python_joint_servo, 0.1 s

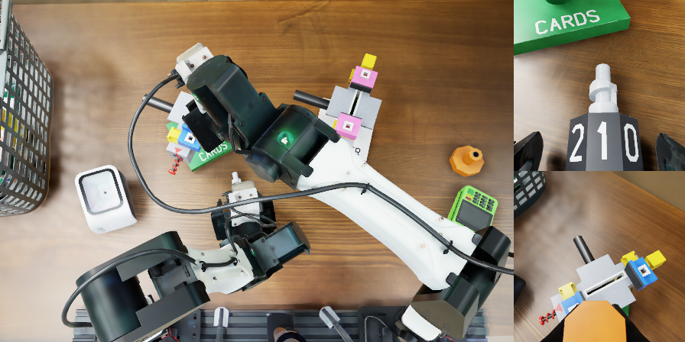R joints 51 104 103 -41 9 7, 343 125 289, 58 48 -66, 64 -77 1, 20. L joints -62 100 31 -2 -53 -65, 247 79 20, 80 20 -57, 22 -98 -3, 75. Camera 30 32 906, 30 1 -95, 0 -100 -1
right.servo_j([0.883, 1.809, 1.801, -0.721, 0.150, 0.114])
right.gripper.move(0.020)
left.servo_j([-1.074, 1.740, 0.537, -0.026, -0.934, -1.128])
left.gripper.move(0.075)

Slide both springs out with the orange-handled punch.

right.servo_j([0.886, 1.686, 1.683, -0.708, 0.149, 0.119])
right.gripper.move(0.000)
left.servo_j([-1.111, 1.646, 0.575, -0.182, -0.937, -1.180])
